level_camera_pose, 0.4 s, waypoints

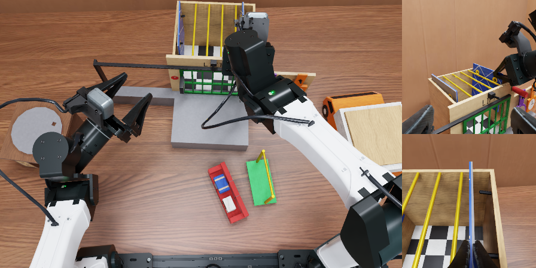R 93 651 442, 0 48 87, 100 2 -2, 4. L -131 590 297, 63 -12 77, 77 -1 -64, 60. Camera 893, 0 94 33, 100 0 0
R523663361500548587600502498004 L467648324563488577577499436060

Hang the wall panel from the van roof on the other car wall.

R525664361503549587600501496000
